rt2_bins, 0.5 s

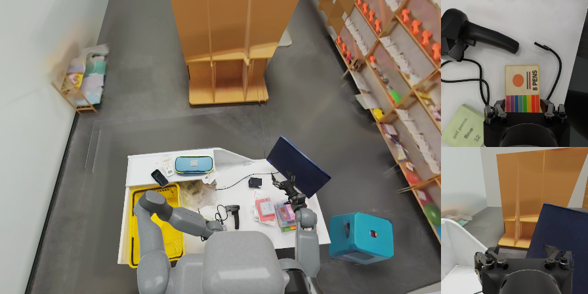R 528 -336 282, 92 25 -29, 26 -97 -2, 89. L 208 11 25, 3 -14 -99, -94 -34 2, 70. Camera 50 -5 1488, 47 0 -88, -2 -100 -2

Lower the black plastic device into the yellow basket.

0 128 128 128 128 128 128 0 128 128 128 127 127 127 0
